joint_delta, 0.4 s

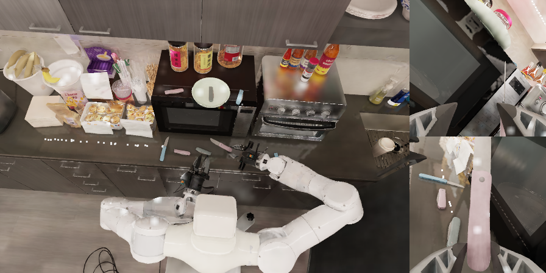R joints 32 -37 -63 -107 64 -25 6, 470 -66 140, 44 83 -35, 87 -30 39, 19. L joints 59 -40 -3 -125 -45 -58 54, 405 60 164, 95 -20 25, -32 -66 68, 37. Camera -84 34 1216, 50 3 -87, 10 -100 2

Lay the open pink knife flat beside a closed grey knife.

R534532508436569631479481 L450609486444195523348501
